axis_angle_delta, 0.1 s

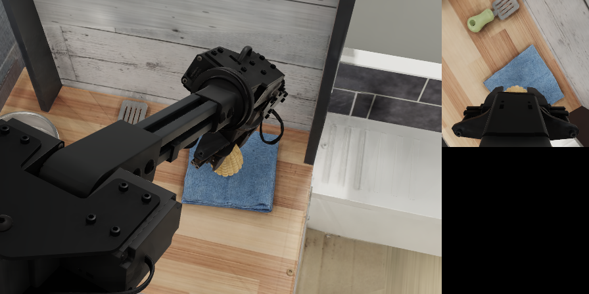R 352 -51 65, 13 22 -97, 86 -51 0, 33. Camera 12 -129 607, 53 13 -84, 23 -97 0

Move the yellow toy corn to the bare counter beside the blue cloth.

position: -0.7 -2.2 0.1; rotation: 0.02 -0.05 1.00 8.1; gripper: 0.0
